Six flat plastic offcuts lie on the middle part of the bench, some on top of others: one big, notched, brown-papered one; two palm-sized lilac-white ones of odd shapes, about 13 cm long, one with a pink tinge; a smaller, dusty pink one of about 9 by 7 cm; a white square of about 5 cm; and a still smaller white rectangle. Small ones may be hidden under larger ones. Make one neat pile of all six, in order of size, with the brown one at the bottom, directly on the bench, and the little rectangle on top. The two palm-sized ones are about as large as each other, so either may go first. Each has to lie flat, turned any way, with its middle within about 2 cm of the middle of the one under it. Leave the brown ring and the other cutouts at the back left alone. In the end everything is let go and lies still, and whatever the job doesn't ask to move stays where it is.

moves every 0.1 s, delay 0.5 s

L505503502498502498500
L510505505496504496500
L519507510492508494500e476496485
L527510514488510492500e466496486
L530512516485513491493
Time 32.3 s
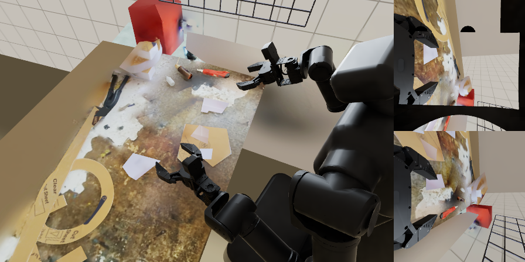C554 R547697466433561542552498586108e651688405 L471698373434527570573502568108e578688270

L533512519484515490493
L529510517483514492487
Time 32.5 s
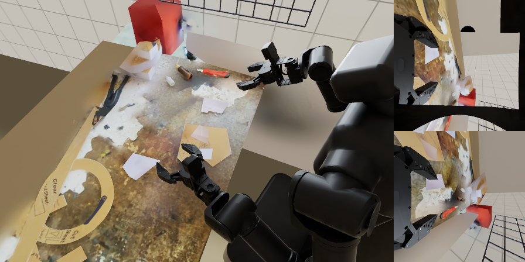C554 R547697466433561542552498586108e651688405 L473700373436532570575502567108e576687269

L528511517483514492490
L526512516483515492481
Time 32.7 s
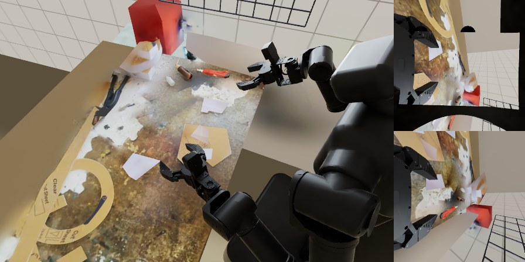C554 R547697466433561542552498586108e651688405 L478704376444543571579503561108e570687267

L523513515482515493485
L520514513481514494488
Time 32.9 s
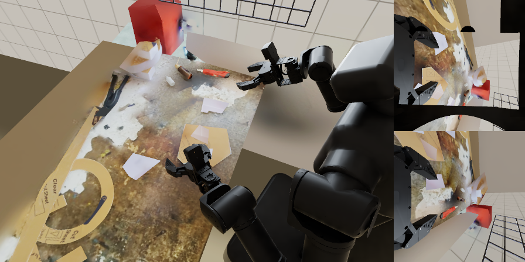C554 R547697466433561542552498586108e651688405 L486708379456556570585502552104e561687268

L517518507476515494494e404442523
L517520505472517494486e405434538
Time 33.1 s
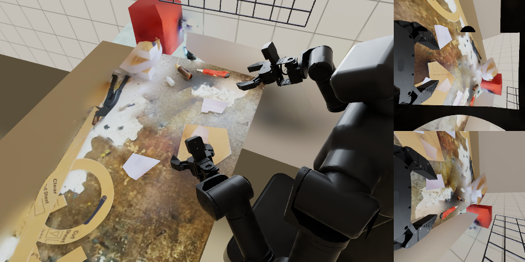C554 R547697466433561542552498586108e651688405 L492711381467568566590503543097e550687274

L514522501468518495487e414427552
L506523497467517497491e429425563
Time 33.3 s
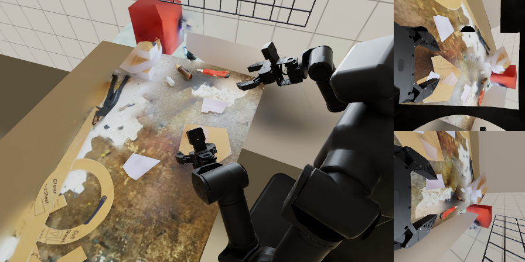C554 R547697466433561542552498586108e651688405 L498714385477576561594501533086e540685278

L497522497469515500500e450429568
L495518498475513502500e472442562
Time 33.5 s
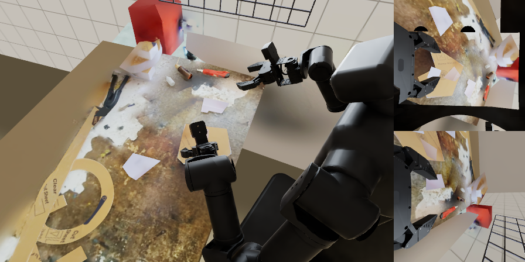C554 R547697466433561542552498586108e651688405 L502717388484581556597501525081e527679281

L497514500481511502500
L497511499486508502500
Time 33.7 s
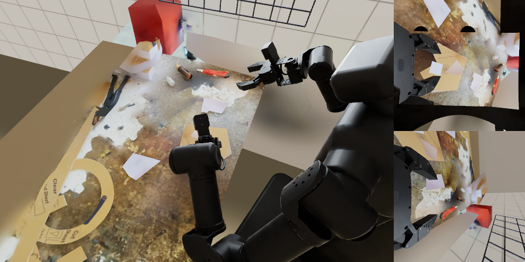C554 R547697466433561542552498586108e651688405 L509721390495590543599499513072e514669289

L498507499491505502500
L497503499495502502500
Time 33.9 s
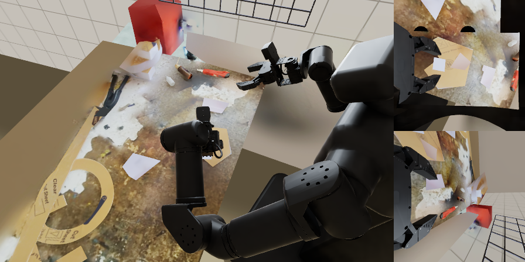C554 R547697466433561542552498586108e651688405 L510725389501597523600498502069e503656302

L499501499e499493505
hold
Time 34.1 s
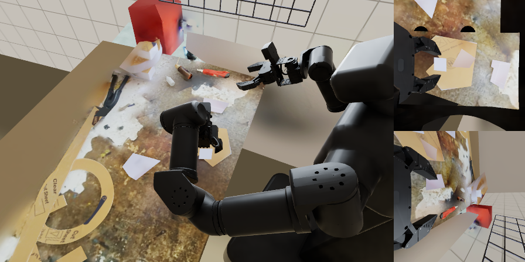C554 R547697466433561542552498586108e651688405 L510728389502600509600498493069e500648313

hold
hold
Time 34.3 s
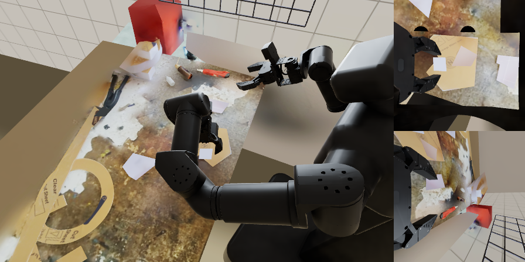C554 R547697466433561542552498586108e651688405 L510730389501600502599499489069e500644319

hold
L499503500
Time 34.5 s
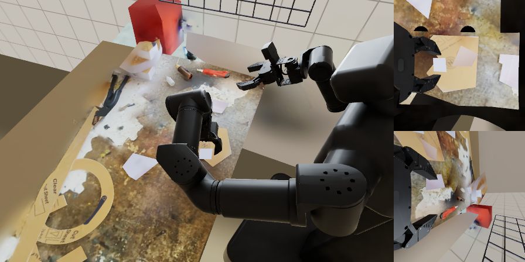C554 R547697466433561542552498586108e651688405 L510730389501600501599499489069e500642321

L499506500
L500508500
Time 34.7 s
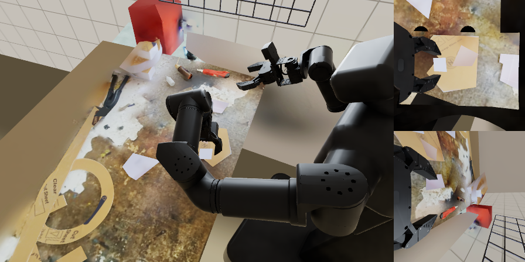C554 R547697466433561542552498586108e651688405 L510730389500600500599500489069e500642321

L502509499e497489501
L502509500e496486502
L496505498
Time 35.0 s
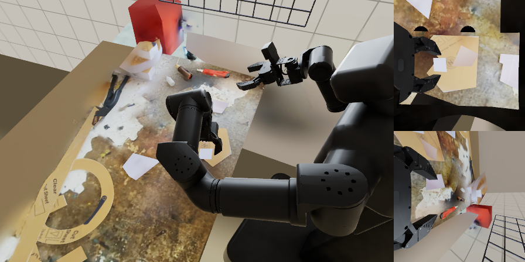C554 R547697466433561542552498586108e651688405 L510730389500600501599500489069e500642321

L498504499
L500504500
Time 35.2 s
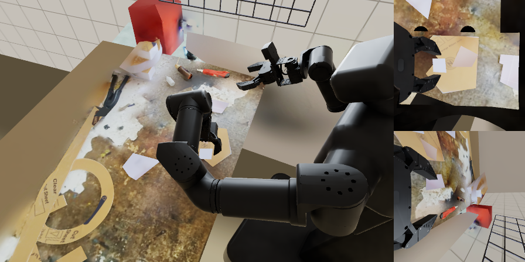C554 R547697466433561542552498586108e651688405 L509731389500600501599500489069e500641321

L501504500e497487502
L501505500e497484503
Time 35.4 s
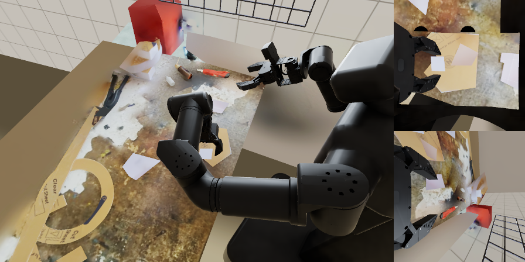C554 R547697466433561542552498586108e651688405 L510733389501600501599499489069e499640321

L497503498
L500500500500500500500
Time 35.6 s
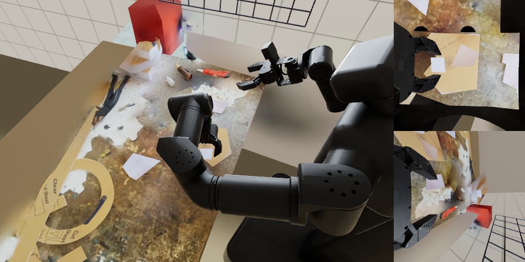C554 R547697466433561542552498586108e651688405 L510734389500600500599500489069e499639322

hold
hold
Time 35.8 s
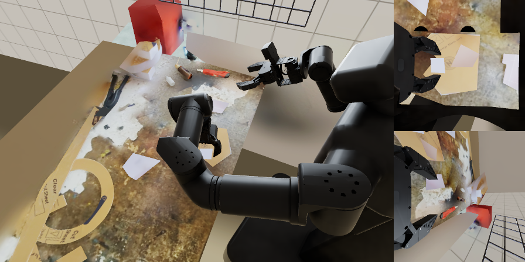C554 R547697466433561542552498586108e651688405 L511735389502600501599499490069e499637322

hold
L500499500500500500489
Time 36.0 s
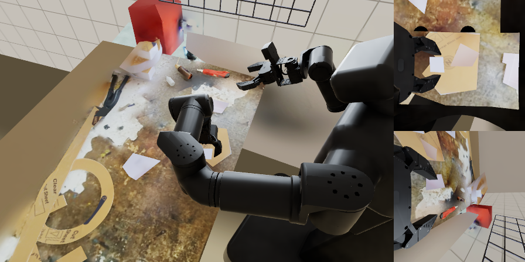C554 R547697466433561542552498586108e651688405 L510735389501600501599499489069e498635322

L500497500500500500489
L500498500500500500472
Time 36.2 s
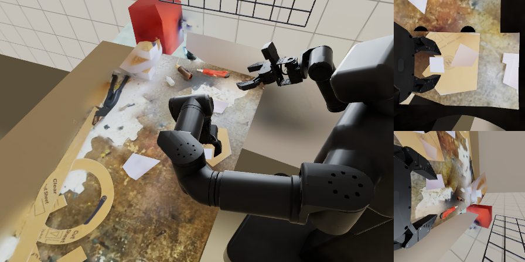C554 R547697466433561542552498586108e651688405 L510735389501600501599499489069e498635323

L500499499500500500476e498489502
L501500499500501500483e499490502
L500500498499501500486
